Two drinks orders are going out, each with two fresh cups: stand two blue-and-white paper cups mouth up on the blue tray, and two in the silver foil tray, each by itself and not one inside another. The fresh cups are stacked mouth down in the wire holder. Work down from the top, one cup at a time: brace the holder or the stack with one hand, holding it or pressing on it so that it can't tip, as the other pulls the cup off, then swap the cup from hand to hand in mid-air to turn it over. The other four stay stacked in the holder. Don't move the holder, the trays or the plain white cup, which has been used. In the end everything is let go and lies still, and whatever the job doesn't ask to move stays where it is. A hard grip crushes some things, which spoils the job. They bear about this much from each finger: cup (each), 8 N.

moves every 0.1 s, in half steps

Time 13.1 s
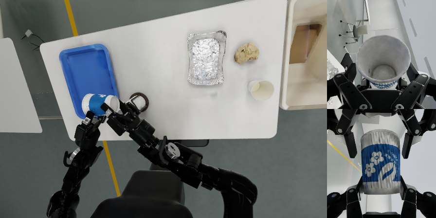C612 R433606217429494570500600509062e537604155 L425608213551494586498600508086e372604102

L512492514
L509494507
L507496505
L506496503
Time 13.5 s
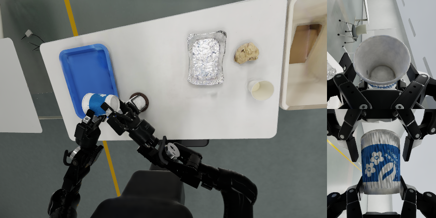C612 R434606217430494571500600508062e536604155 L426608215551494586499600508086e372605104

hold
hold
hold
hold
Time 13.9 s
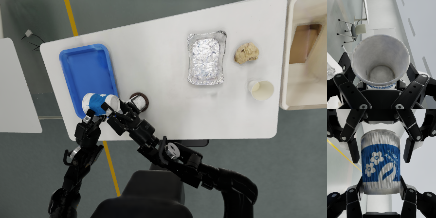C612 R434606217429494571501600509062e537603155 L427607215551493586499600508086e372605104

hold
hold
hold
hold
hold
